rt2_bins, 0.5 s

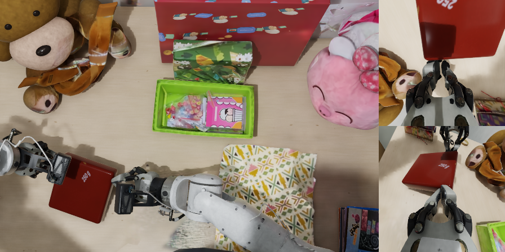R 325 226 84, 10 92 -37, 96 1 29, 0. L 362 394 73, 17 -40 -90, -94 22 -27, 0. Camera 189 26 1230, 25 3 -97, 11 -99 0

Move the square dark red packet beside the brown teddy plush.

0 146 111 146 121 78 161 255 138 112 146 117 80 142 255
